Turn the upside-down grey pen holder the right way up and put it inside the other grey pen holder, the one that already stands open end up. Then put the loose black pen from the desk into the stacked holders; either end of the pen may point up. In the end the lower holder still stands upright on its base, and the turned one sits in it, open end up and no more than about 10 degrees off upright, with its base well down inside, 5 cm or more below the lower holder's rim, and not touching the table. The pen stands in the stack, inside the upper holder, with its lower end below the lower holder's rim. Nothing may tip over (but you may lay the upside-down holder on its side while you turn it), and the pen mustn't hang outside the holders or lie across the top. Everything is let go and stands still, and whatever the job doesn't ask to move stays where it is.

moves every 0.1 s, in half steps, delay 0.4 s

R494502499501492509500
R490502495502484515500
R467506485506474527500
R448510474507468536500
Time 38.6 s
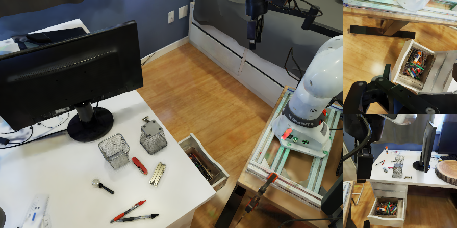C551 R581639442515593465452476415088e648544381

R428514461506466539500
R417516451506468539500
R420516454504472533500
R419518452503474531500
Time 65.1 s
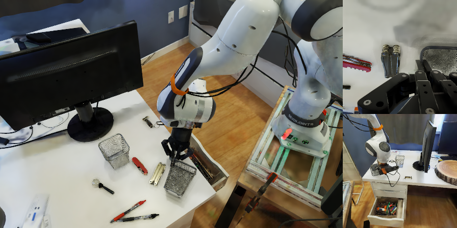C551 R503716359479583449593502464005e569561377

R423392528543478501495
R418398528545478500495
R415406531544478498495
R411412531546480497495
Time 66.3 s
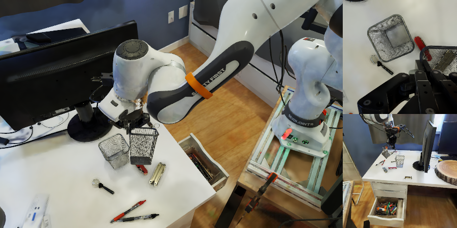C551 R465670367483598506598516515005e582553370

R416478532552482500495
R436488527540488500495
R443496522540486500495
R450498522543484501495
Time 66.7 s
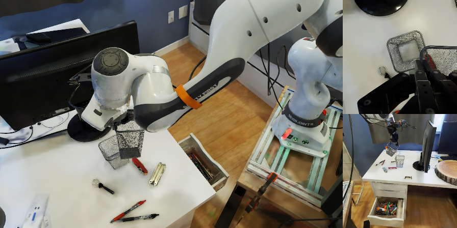C551 R454665368481595523595512529005e577559365

R462496522538488500495
R469502518538488500495
R473504517538488500495
R479502518531490499495
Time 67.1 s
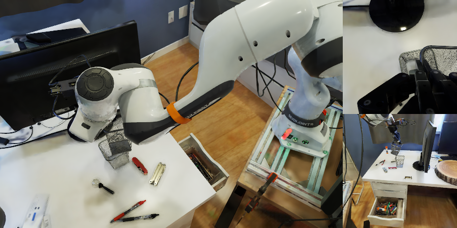C551 R443663369476588540591506541005e572567358

R485504517528492499495
R487504518526494500495
R490504518524494501495
R493500519520496501495
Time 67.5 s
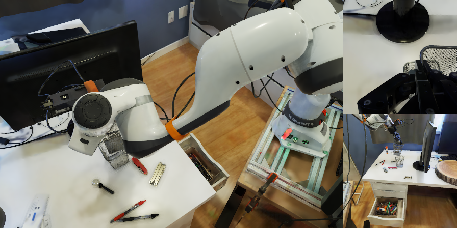C551 R439665368471581551587500549005e569573353

R495500518518496503495
R494502516518496503495
R494502516517498504495
R494500516512500504495
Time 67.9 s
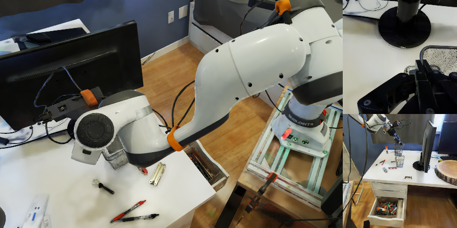C551 R437667368469576557584495554005e569576350

R493496519509502504495
R492492521508502505495
R492490521506504506495
R494490520505504504495
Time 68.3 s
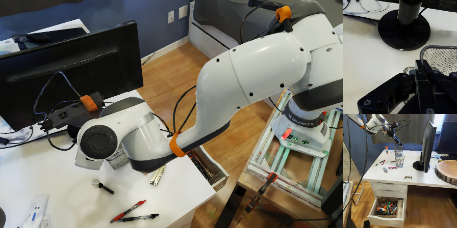C551 R438668367467573560582491556005e569578348

R494492520505504504495
R495492518505504504495
R496494519505504504495
R496494519505504504495
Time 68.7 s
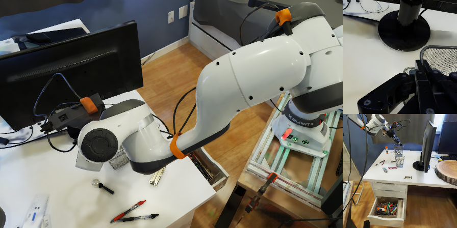C551 R437669367467572561582490556005e569579347

R496494519505504504495
R496494519505504504495
R496494519505504504495
R496494517505504504495
R499498513
R500500507
R502500506
R500500504
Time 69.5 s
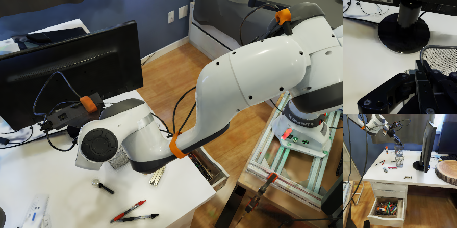C551 R437668368466571562582490556005e569579347

R500500504
R500500504
R500500504
R500500504
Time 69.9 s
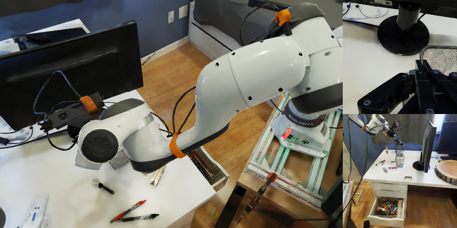C551 R437668369466570563583490555005e569579347

R500500504
hold
hold
hold
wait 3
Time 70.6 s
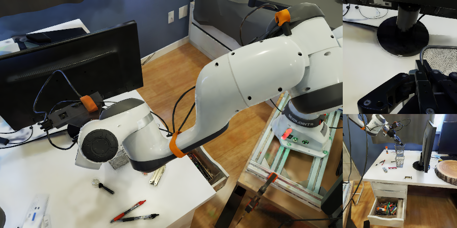C551 R436668370466570563583491555005e569579347

R496528493497500502495
R488556489495502503495
R486584490
R485598491
R484596494
R486580493
R487564491495498503495
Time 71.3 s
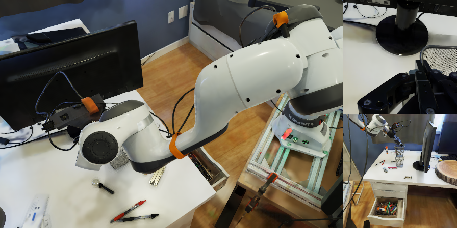C551 R437671369467570563584491554005e568581347

R487550491494498502495
R489540490492498503495
R491536489492498503495
R492532491491498501495
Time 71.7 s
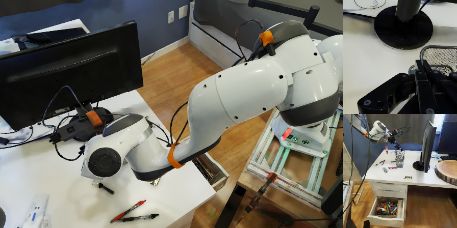C551 R436684370467569564584490553005e565588346

R494530490491498501495
R495528492491498501495
R493528493491500501495
R495528492493500500495
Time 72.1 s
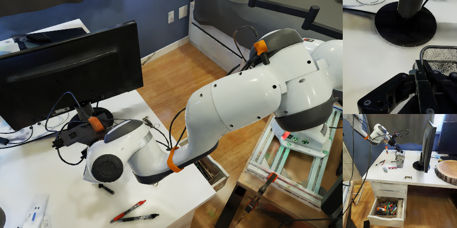C551 R436689370466569564584491554005e563591345

R495524492493500500495
R495518492493500500495
R495514492493500500495
R495510492491500501495
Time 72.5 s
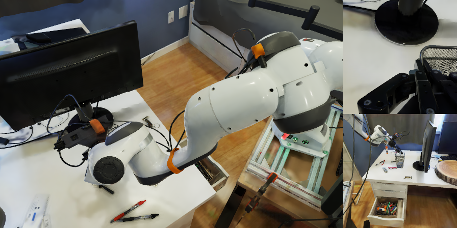C551 R436692370466569564584491554005e563593345

R496508493491500501495
R496510493493500500495
R497510492493500500495
R497510492493500500495
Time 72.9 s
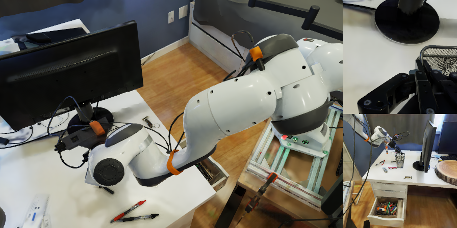C551 R435693369466569564584491554005e562594345

R497510492493500500495
R497510492493500500495
R497510492493500500495
R496508493493498500495
R497506495
R498502497
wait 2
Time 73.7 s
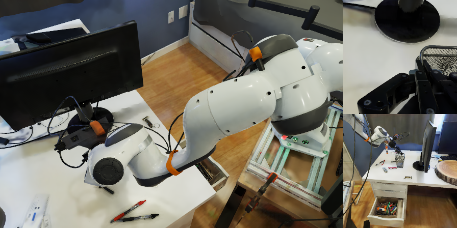C551 R435694369466570563584492553005e562594345

R499502498499498498527
R499502498499498498527
R499502498499498498525
R500500500499498498517
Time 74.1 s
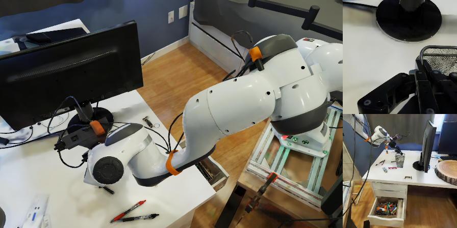C551 R435694369466570563584493554005e562594345

R512478485498490497508
R525454472497482495500
R547442458497472492500
R572432449496464490500
